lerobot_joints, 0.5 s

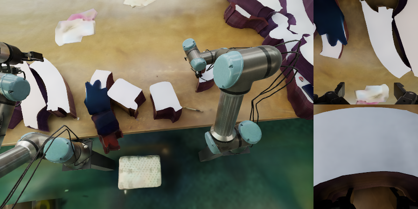R joints 99 -66 113 -128 -113 -69, 493 -362 21, -8 -40 -91, -98 18 0, 64. L joints 72 -127 113 -104 -81 -16, 375 529 430, 49 0 -87, -1 100 0, 87. Camera -180 3 1058, 41 -3 -91, -9 -100 -1
{"right_j1.pos": 98.6, "right_j2.pos": -65.9, "right_j3.pos": 112.8, "right_j4.pos": -128.5, "right_j5.pos": -112.5, "right_j6.pos": -69.0, "right_grip.pos": 73, "left_j1.pos": 72.0, "left_j2.pos": -126.7, "left_j3.pos": 112.6, "left_j4.pos": -104.1, "left_j5.pos": -81.4, "left_j6.pos": -16.4, "left_grip.pos": 100}

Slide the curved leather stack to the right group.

{"right_j1.pos": 82.9, "right_j2.pos": -72.6, "right_j3.pos": 129.4, "right_j4.pos": -152.4, "right_j5.pos": -113.5, "right_j6.pos": -103.5, "right_grip.pos": 73, "left_j1.pos": 72.0, "left_j2.pos": -126.7, "left_j3.pos": 112.6, "left_j4.pos": -104.1, "left_j5.pos": -81.4, "left_j6.pos": -16.4, "left_grip.pos": 100}
